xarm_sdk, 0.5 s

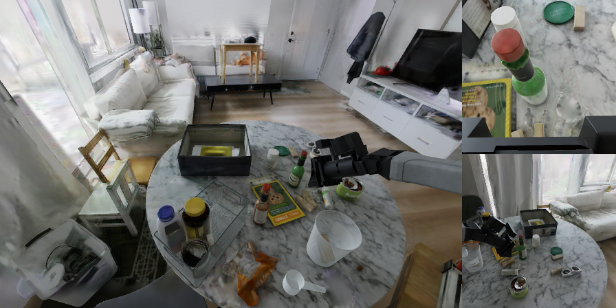R 499 -116 88, 63 -21 -75, -42 -90 -10, 34. Camera 358 433 589, 58 -53 -62, -65 -76 3
arm.set_servo_cartesian([499.0, -116.5, 88.0, -172.8, -40.7, -29.5])
arm.set_gripper_position(395)

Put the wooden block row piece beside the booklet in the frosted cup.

arm.set_servo_cartesian([499.1, -114.6, 76.7, -172.8, -39.5, -28.9])
arm.set_gripper_position(399)
